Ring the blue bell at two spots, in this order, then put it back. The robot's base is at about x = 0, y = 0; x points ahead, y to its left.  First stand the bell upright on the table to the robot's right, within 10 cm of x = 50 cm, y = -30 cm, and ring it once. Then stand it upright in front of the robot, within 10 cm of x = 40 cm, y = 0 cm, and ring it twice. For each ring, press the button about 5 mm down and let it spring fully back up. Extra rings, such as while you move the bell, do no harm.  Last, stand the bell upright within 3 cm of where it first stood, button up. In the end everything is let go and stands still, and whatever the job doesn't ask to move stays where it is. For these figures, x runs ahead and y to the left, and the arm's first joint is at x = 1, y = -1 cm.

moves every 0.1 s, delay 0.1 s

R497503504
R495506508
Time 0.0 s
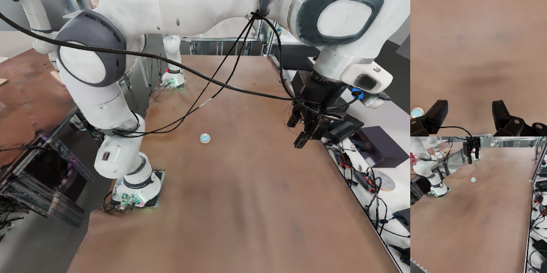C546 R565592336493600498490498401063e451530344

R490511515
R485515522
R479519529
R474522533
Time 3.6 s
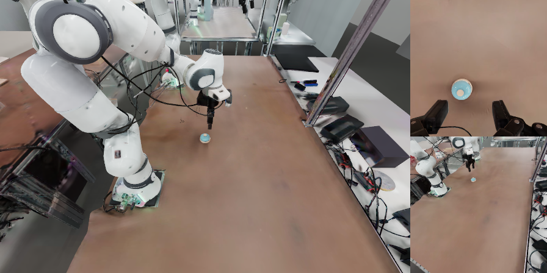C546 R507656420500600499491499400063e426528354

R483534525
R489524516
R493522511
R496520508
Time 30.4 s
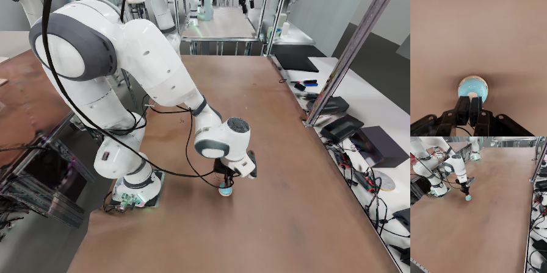C546 R525680345501600500489500401000e442528346

R504515498
R504515498
R504516498
R504513498
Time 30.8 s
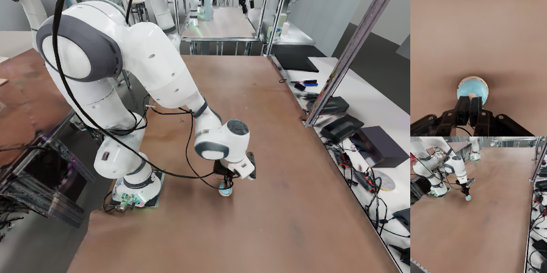C546 R525682345501600500489500401000e444529346

R504510498
R504508498
R505506498
R505505498
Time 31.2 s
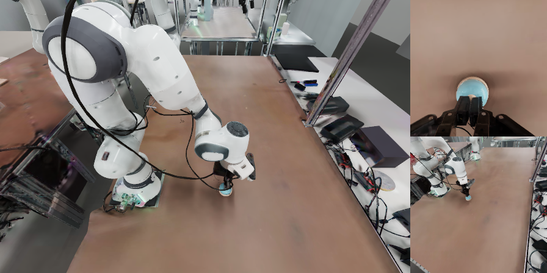C546 R525684345500600500489500401000e446529345

R504504498
R504503498
R503501498
R502500498
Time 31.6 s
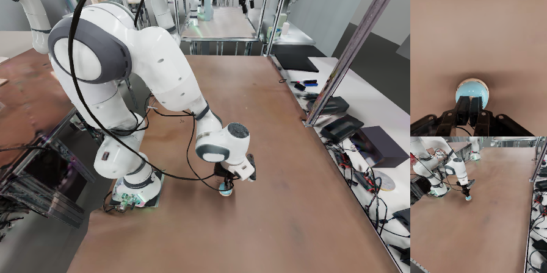C546 R525686345500600500490500401000e448530345

R501499498
hold
hold
hold
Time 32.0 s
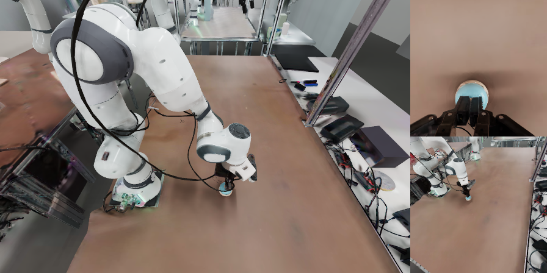C546 R526686345500600500490500401000e449530345

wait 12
R498493500
R498486500
R497480501
R496475501
R496478501
R497483501
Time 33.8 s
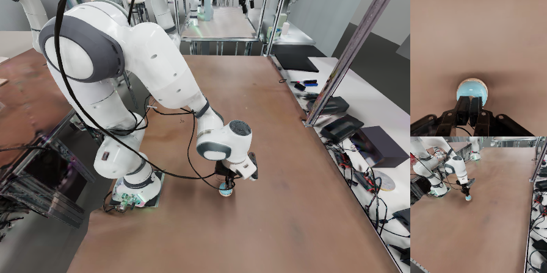C546 R526681345500600500490500401000e445529345

R497492501
R496500501
R496507501
R497511501
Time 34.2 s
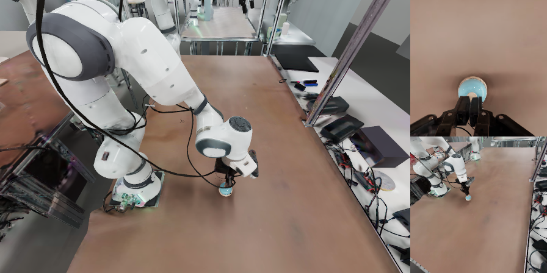C546 R526678345501600500490500401000e441528345

R499513501
R502514501
R504513501
R505514501
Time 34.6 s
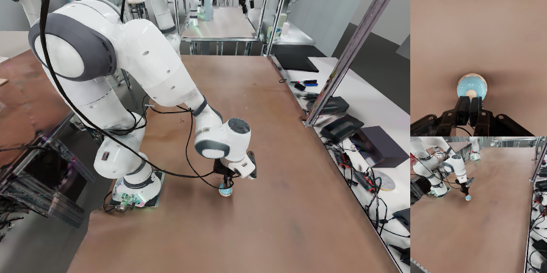C546 R524680345499600500490500401000e442528345

R505514501
R505515501
R505515501
R505512501
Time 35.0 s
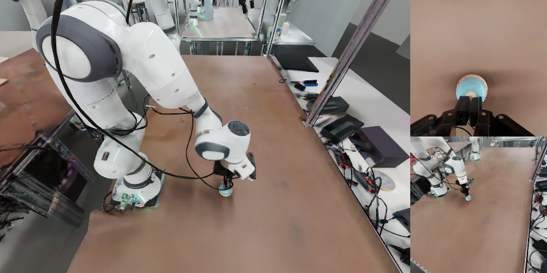C546 R524683345499600500490500401000e445529345

R505510501
R505507501
R505506501
R505505501
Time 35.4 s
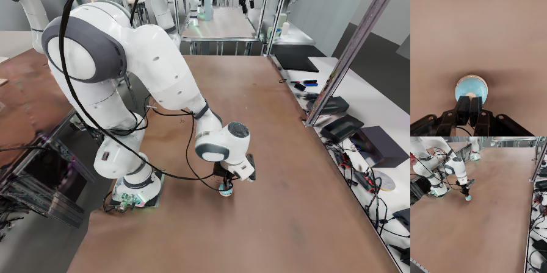C546 R524684345499600500490500401000e446529345

R505505501
R504505501
R503504501
R502503501
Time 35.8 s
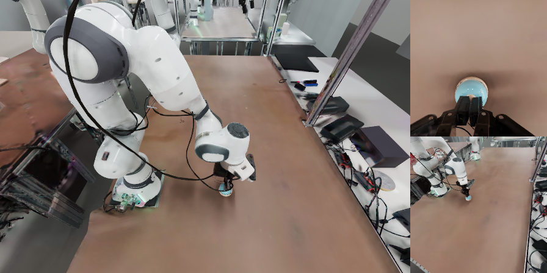C546 R525685345500600500490500401000e447529345

R502501501
R502499501
R502499501
hold
hold
